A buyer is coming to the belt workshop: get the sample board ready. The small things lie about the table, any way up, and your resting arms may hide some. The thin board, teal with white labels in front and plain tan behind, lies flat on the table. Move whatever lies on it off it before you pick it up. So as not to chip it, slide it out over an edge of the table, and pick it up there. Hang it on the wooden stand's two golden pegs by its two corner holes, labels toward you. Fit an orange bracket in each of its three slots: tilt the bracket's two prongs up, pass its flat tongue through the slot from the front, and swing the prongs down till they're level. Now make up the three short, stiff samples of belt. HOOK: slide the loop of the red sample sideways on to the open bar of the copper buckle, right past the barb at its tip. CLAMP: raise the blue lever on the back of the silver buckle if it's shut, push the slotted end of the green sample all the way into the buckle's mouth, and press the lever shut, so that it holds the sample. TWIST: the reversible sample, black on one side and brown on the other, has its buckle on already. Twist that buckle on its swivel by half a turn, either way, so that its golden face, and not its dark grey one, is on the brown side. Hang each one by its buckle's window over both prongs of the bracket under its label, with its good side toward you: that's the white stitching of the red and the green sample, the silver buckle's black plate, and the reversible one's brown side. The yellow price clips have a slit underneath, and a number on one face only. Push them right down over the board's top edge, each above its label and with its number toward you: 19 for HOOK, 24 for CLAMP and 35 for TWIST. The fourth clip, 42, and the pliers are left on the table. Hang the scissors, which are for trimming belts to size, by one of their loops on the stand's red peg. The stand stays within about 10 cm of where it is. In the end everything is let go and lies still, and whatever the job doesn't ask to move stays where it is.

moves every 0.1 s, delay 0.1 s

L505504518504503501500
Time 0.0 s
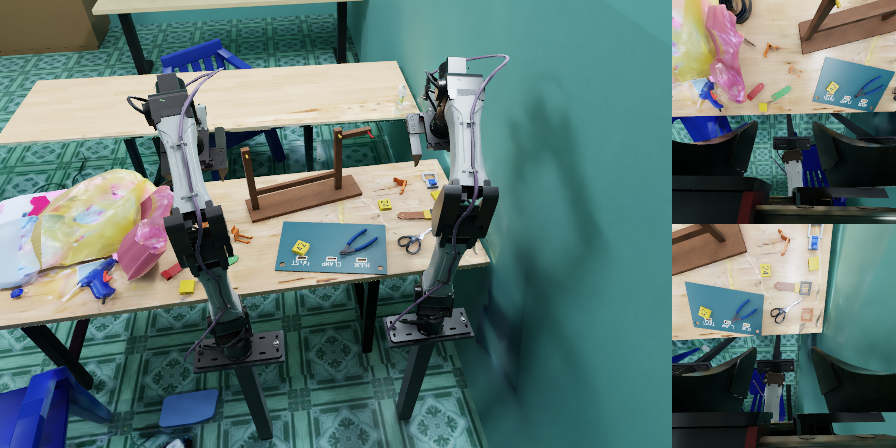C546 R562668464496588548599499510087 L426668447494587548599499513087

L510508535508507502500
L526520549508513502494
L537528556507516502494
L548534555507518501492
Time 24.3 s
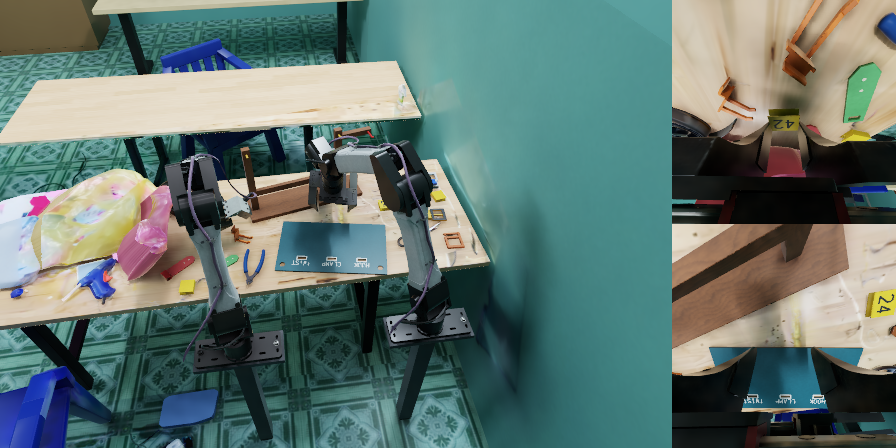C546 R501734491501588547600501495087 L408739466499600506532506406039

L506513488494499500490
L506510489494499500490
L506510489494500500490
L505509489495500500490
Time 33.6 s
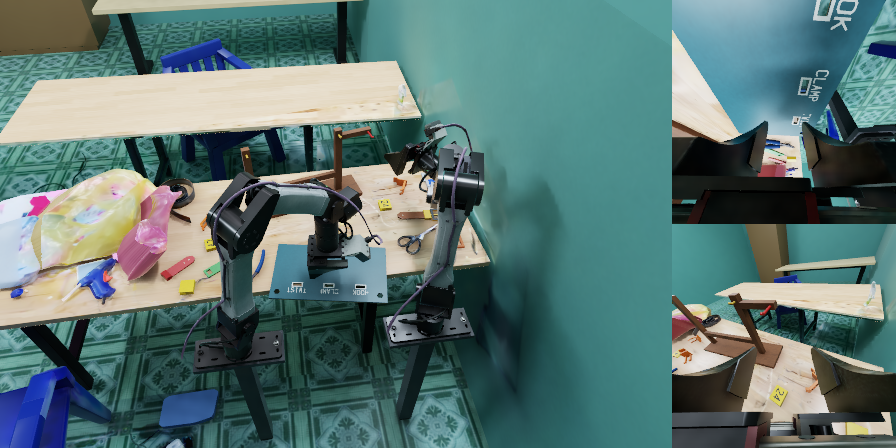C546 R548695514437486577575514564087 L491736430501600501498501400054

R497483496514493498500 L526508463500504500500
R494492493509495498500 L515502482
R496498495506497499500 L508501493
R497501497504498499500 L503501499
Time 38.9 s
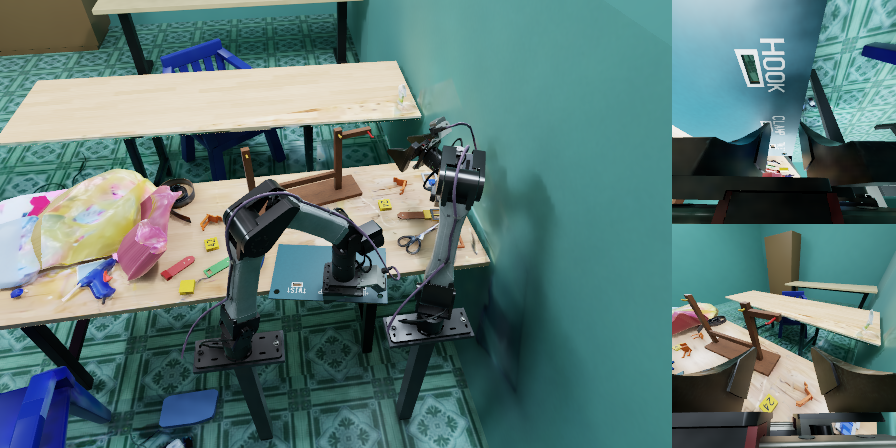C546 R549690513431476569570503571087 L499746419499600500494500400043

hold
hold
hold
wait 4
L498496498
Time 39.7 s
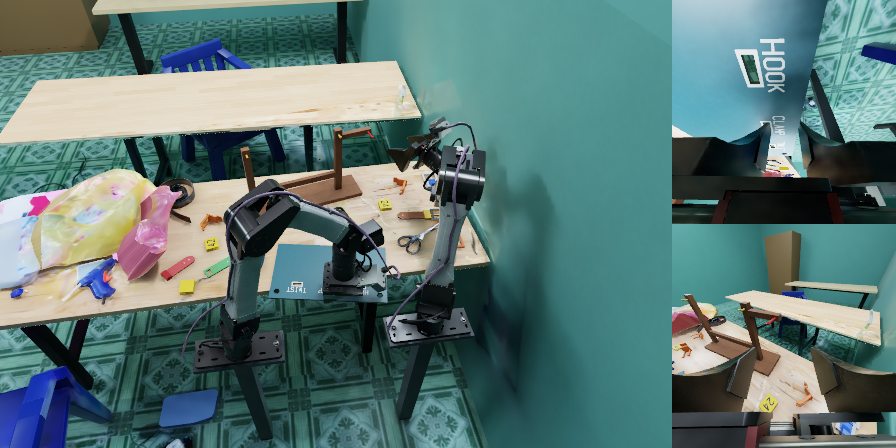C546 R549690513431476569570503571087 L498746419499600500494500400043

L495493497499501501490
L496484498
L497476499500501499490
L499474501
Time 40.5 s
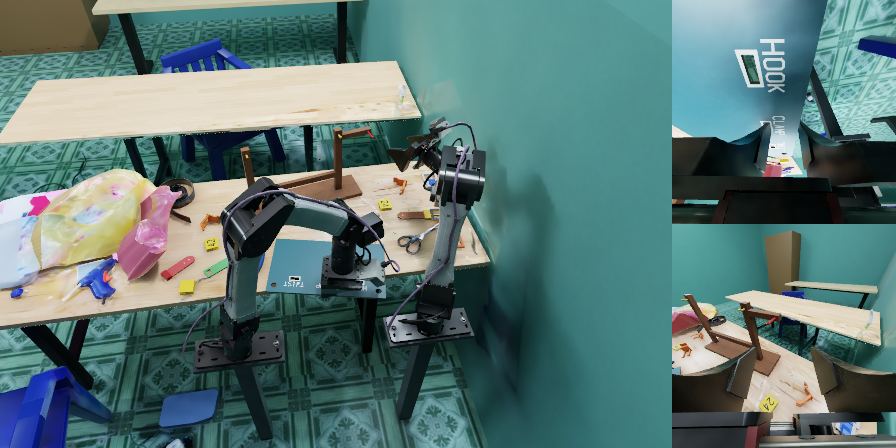C546 R549690513431476569570503571087 L497740420496600498494497400043

L503490502502500497490
L502492502502501497490
L503492502503501496490
L504492503503500496490
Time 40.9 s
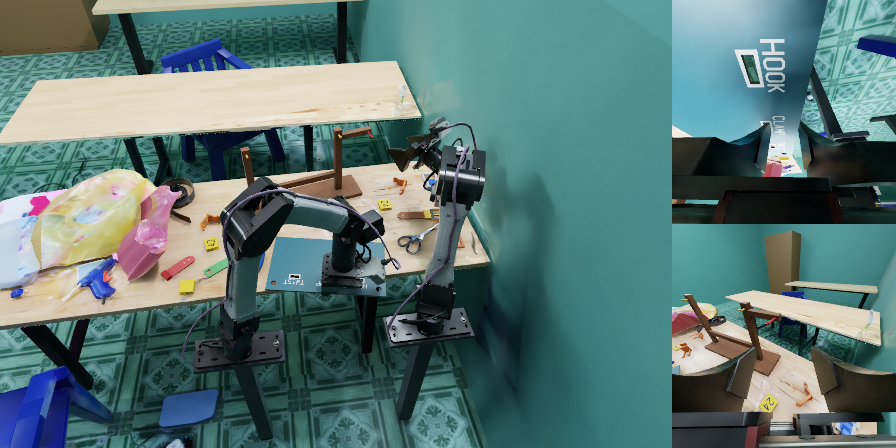C546 R549690513431476569570503571087 L497739420496600497494497400043

L504492503503500496490
L503495502502500497490
L502498501
hold
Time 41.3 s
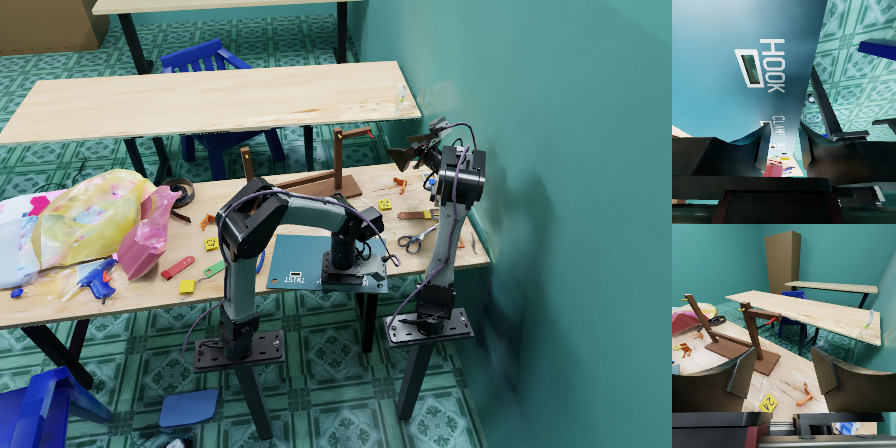C546 R549690513431476569570503571087 L498737420498600499494499400043

hold
hold
hold
hold
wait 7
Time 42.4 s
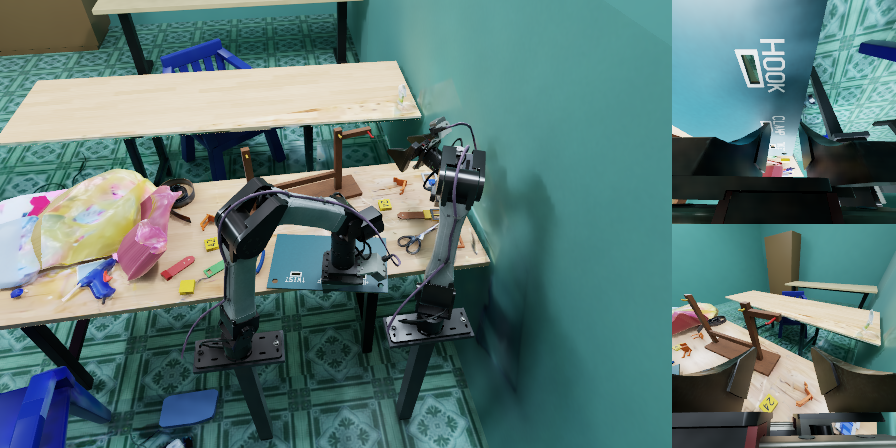C546 R549690513431476569570503571087 L498737421499600500494500400043

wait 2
L498500502501499501490
L497499503503497502490
L494496507506491502490
L492493511508486502490
L487485520514479502490
L482480528518474502490
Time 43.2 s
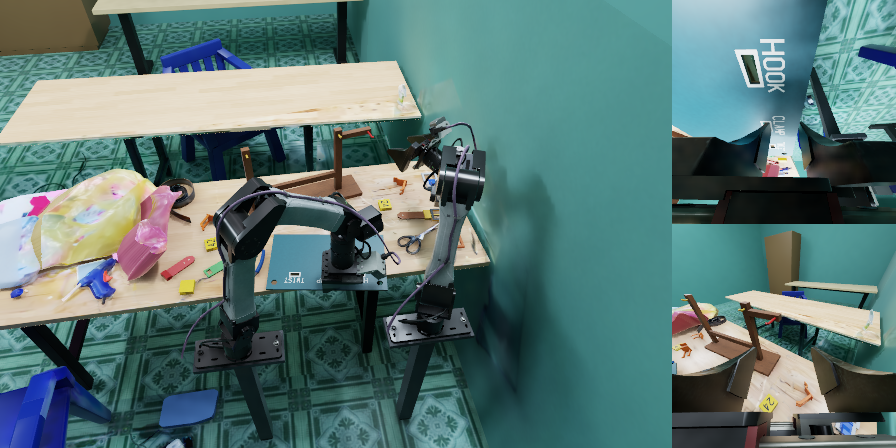C546 R549690513431476569570503571087 L498736421499600502500502400042

L477473535523469500490
L475468539526465499490
L473465540528462497490
L471464540529461496490
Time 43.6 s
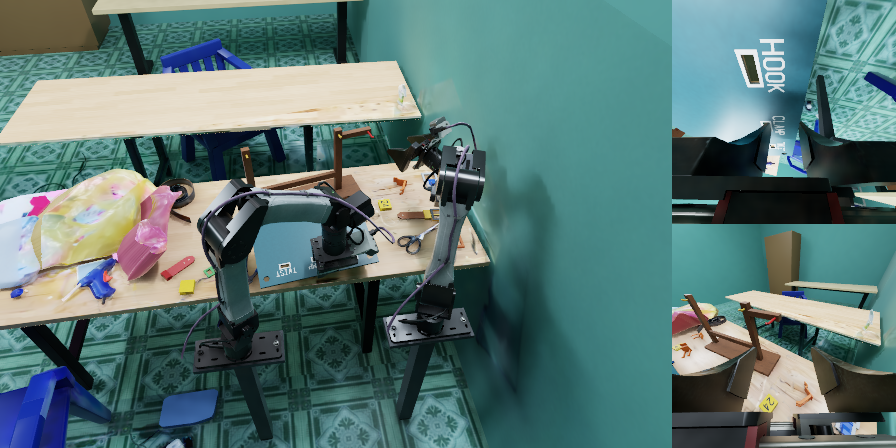C546 R549690513431476569570503571087 L492727429498598521528520406042

L474462543531460492490
L478460547533460489490
L480459546534461486490
L479458544533461485490
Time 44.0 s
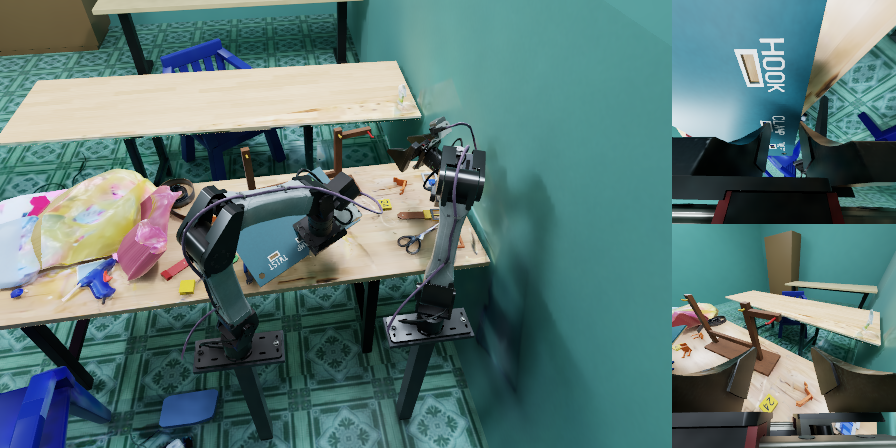C546 R549690513431476569570503571087 L484716439494590544562538431042

L480456543533463483490
L480454543534463482490
L484455543534465479490
L486456543534467477490
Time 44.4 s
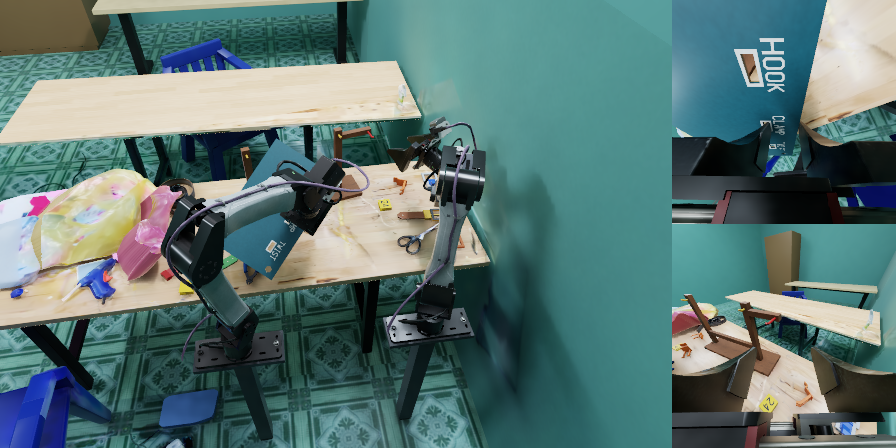C546 R549690513431476569570503571087 L478705449489576565586540467042

L492455544535470474490
L498452546536473471490
L507449547537477468490
L512445548537479465490
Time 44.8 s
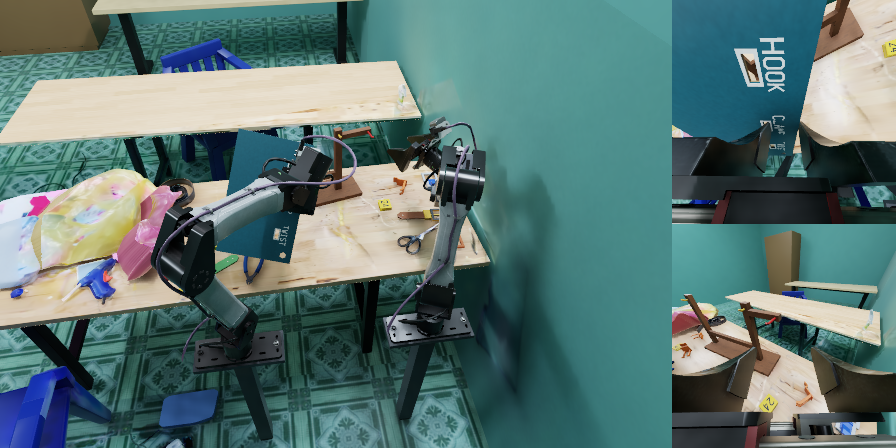C546 R549690513431476569570503571087 L476695458486558580597523501042

L517445546537482464490
L519446545536484462490
L519453542534485461490
L518457540532486460490
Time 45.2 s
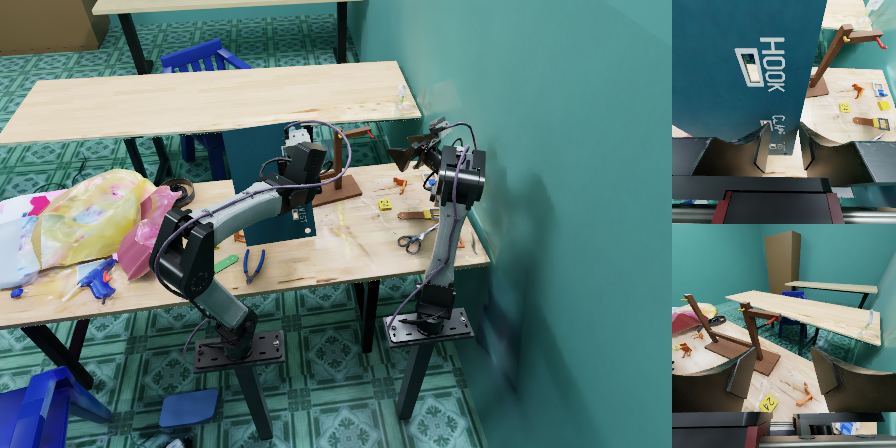C546 R549690513431476569570503571087 L481686468488538592598490516042

L514461537531486458490
L511465534529486456490
L505468531528485454490
L501467529528485452490
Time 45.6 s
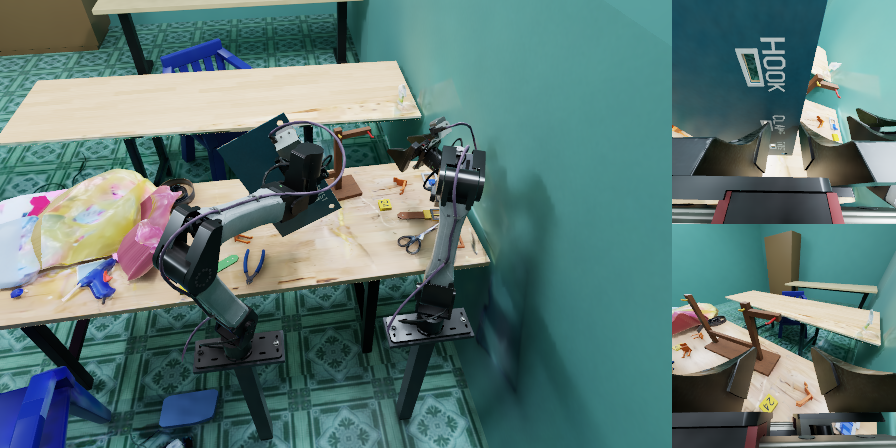C546 R549690513431476569570503571087 L484681476488520597586454520042

L495470527527485450490
L491474525527486449490
L488480525526487448490
L487485525525488448490
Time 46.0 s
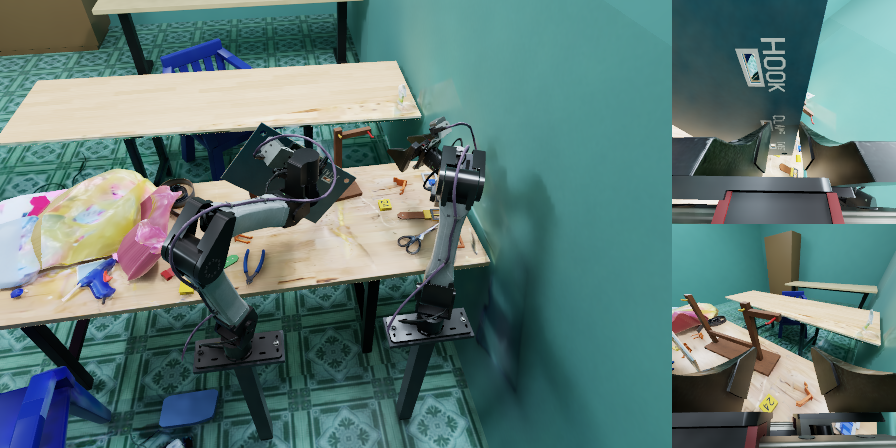C546 R549690513431476569570503571087 L483679482480507598558421518042

R499500499 L487496526522490451490
L486504527520492454490
R488501497500495499500 L488513525516493462490
R478502495500492498500 L490517523512495469490
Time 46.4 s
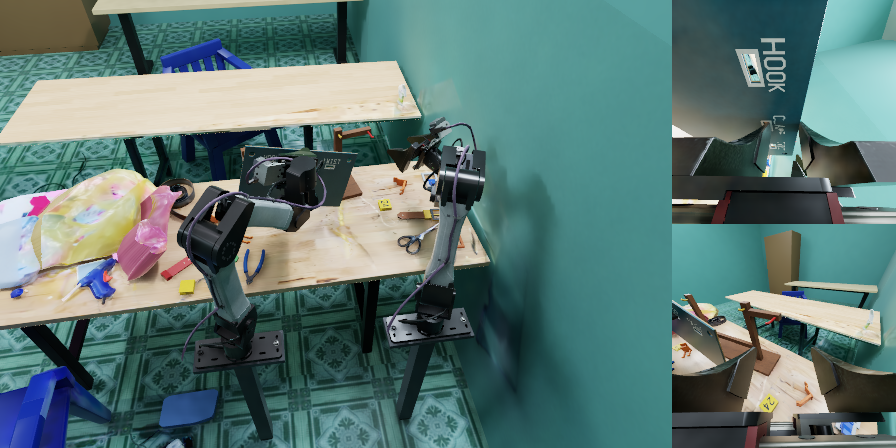C546 R549691513431476569570503571087 L479685489471505596523403512042

R469503491499488497500 L496512518510497478490
R461505488499485496500 L499508514508499485490
R459506485499483495500 L502500510508501490490
R461507484499483495500 L503495508507502492490
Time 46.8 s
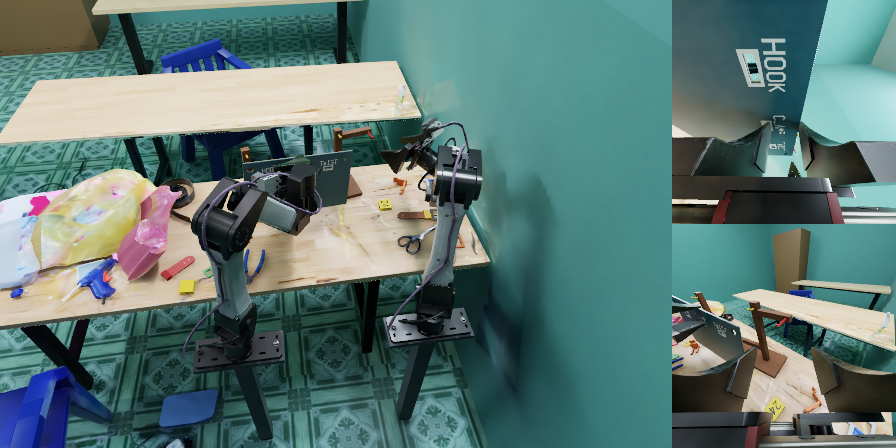C546 R541691512426477563564503576087 L477694493468508594508401511042

R462507483499483495500 L502487512508501492490
R463506482499483495500 L501481517509501492490
R472506485499486496500 L498477519510499492490
R481505488499489496500 L497472520511499493490
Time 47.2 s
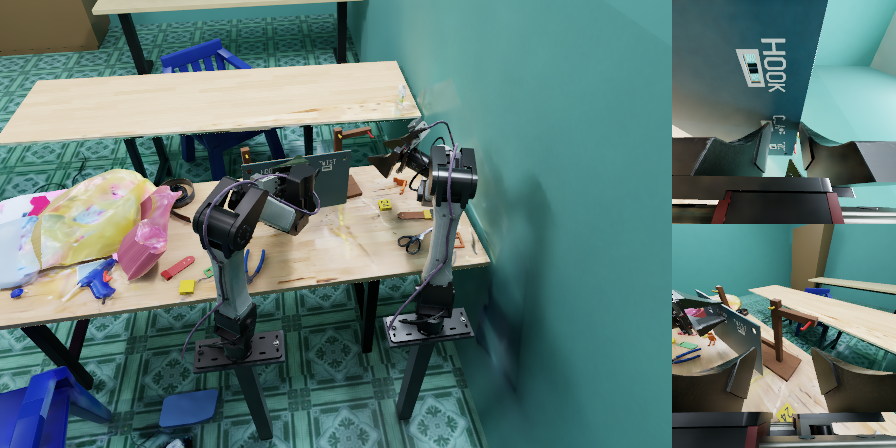C546 R531692508417480553554501584087 L475694495467508594506401511042

R489503492499493497500 L500474516511500493490
R492503494499494498500 L503478513509500494490
R493502495499495498500 L505482511509501494490
R493502495499495498500 L506482510509501494490
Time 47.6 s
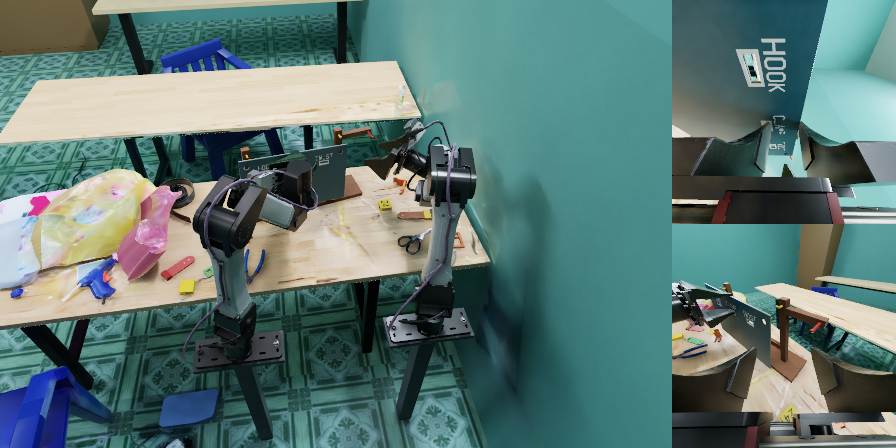C546 R529693506415481549550501586087 L473692497466507594505400509042

R493501496500495498500 L506483510508501494490
R493501496499496499500 L506483510508501494490
R494501497500496499500 L505482508508501494490
R497500498 L503485505507501495490
